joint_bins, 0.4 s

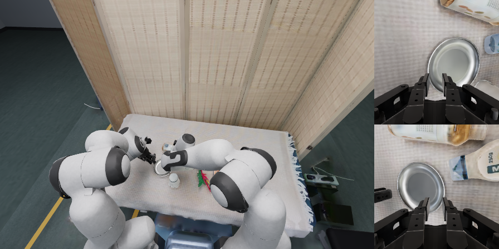R joints 22 18 17 -132 28 161 -25, 443 122 94, 5 33 -94, -14 -93 -33, 22. L joints 24 13 -15 -139 -25 142 -8, 462 266 69, -6 -33 -94, -12 -93 33, 22. Camera -59 -11 1091, 64 4 -76, 5 -100 -1

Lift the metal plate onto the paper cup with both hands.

128 134 129 129 130 134 125 66 127 129 129 128 130 128 127 66
